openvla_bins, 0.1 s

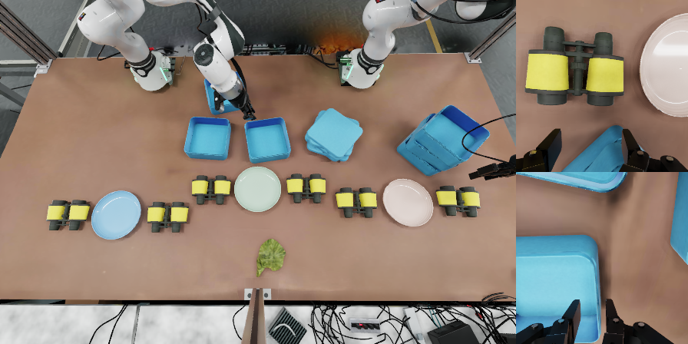R -24 -251 963, 38 26 89, -15 -93 34, 30. L 824 17 819, -17 33 93, -99 -5 -16, 64. Camera 936, -1 -33 -94

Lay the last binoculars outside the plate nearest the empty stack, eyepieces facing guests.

done
